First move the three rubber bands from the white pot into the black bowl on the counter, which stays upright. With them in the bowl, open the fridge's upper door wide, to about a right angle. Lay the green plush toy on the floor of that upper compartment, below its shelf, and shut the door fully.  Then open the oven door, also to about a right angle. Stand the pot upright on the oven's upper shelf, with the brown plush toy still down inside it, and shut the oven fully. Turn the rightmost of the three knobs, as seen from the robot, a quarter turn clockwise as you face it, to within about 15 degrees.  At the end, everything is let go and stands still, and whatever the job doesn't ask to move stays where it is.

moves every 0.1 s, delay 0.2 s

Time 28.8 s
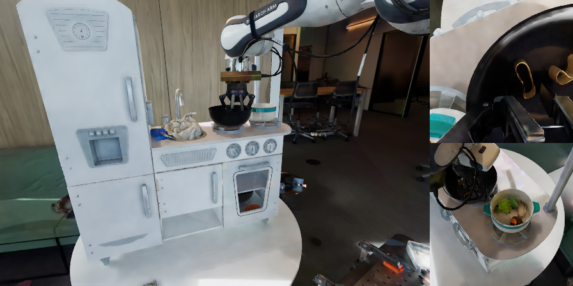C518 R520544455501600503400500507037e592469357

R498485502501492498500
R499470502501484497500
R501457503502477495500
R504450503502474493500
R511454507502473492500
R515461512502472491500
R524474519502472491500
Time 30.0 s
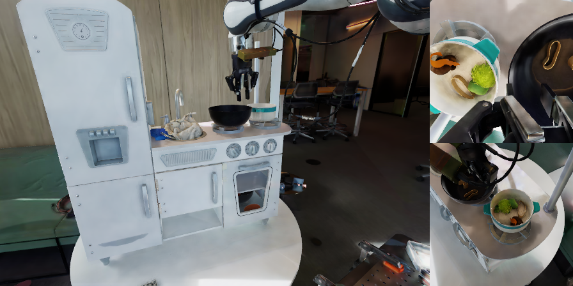C518 R530525463508599512414513450037e594469357

R523499524502482495500
R521499524502482495500
R515500519502487496500
R514501517502489496500
R512501515502490496500
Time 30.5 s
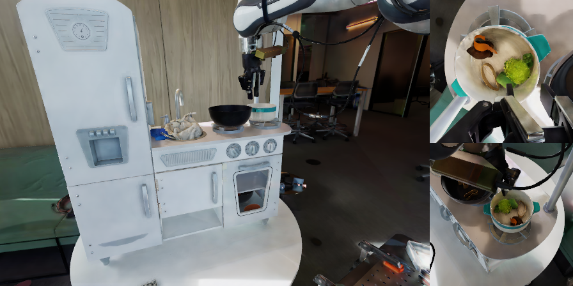C518 R540524470510598516427518434037e596469359

R512502514502490497500
R512502514501491497500
R511502512501492497500
R510501512501493497500
R509501511502493497500
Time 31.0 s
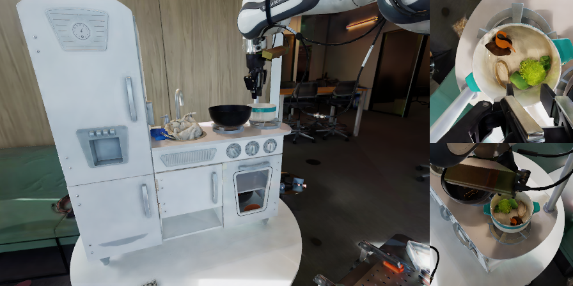C518 R543524474510598517435520427037e597469359

R509501511502493497500
R508501510501494498500
R506501508501496498500
R504500506501498498500
R502501505
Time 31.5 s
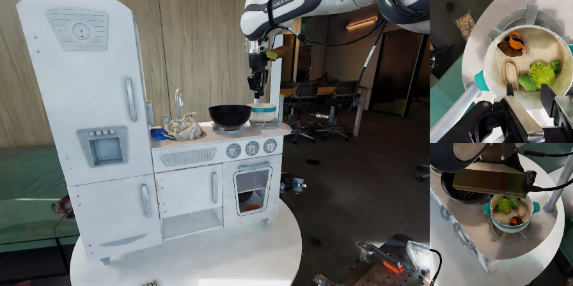C518 R546524476510598519440521423037e598469360

R502501504
R502501504
R501501504
R500501503
R499501502
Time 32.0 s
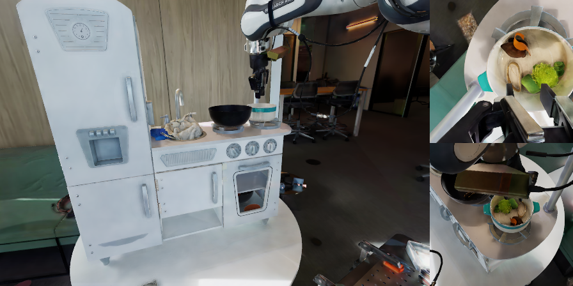C518 R547524477511597520441522422037e598469360

R499500502
hold
hold
R499499501
hold
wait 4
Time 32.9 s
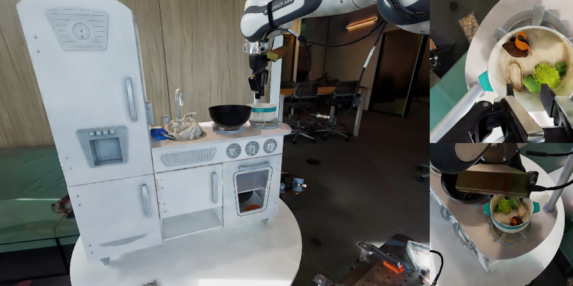C518 R547524477512597520442523422037e598470360

hold
hold
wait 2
R503514502500499499490
R506528506500499499490
R508538508501499498493
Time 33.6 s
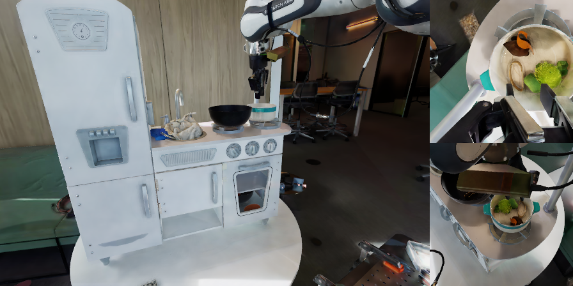C518 R547524478512597520442523422035e598470360

R508535506
R508532504
R507526501
R506522500
R506520499
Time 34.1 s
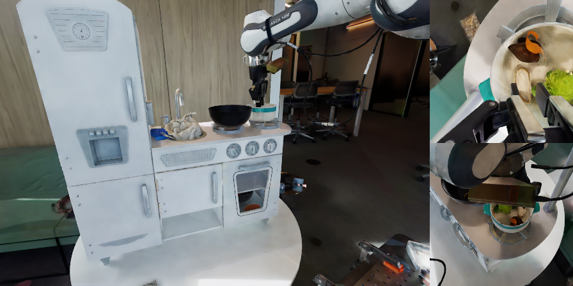C518 R548536482513597520443524421026e598471363

R506517498
R506515498
R505513498
R505512498
R505512499
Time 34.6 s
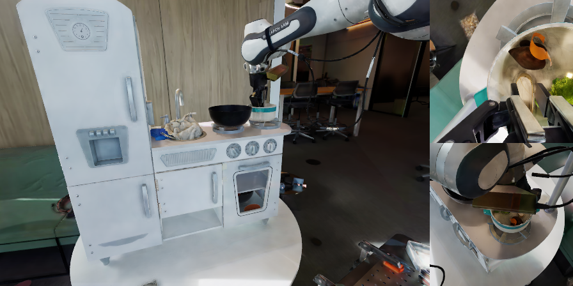C518 R549542482513597521444525421026e598472363

R505512499
R505510498
R505507498
R505504497
R504503497
